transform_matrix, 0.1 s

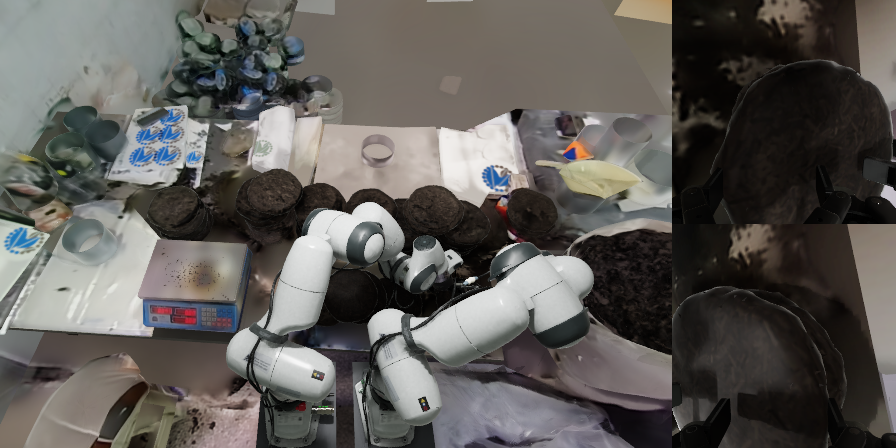R 284 -536 78, 13 43 -89, -28 -85 -45, 80. L 327 -413 82, -15 -43 -89, -26 -85 45, 77. Camera -189 16 1408, 53 -1 -85, -1 -100 0
right matrix: 0.949 -0.285 0.135 0.284 -0.315 -0.846 0.431 -0.536 -0.009 -0.451 -0.892 0.078; gripper: 0.080
left matrix: 0.954 -0.261 -0.146 0.327 -0.298 -0.854 -0.426 -0.413 -0.014 0.450 -0.893 0.082; gripper: 0.077

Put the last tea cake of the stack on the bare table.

right matrix: 0.949 -0.274 0.155 0.295 -0.314 -0.796 0.517 -0.493 -0.018 -0.539 -0.842 0.117; gripper: 0.079
left matrix: 0.957 -0.242 -0.161 0.313 -0.291 -0.826 -0.483 -0.444 -0.016 0.509 -0.861 0.123
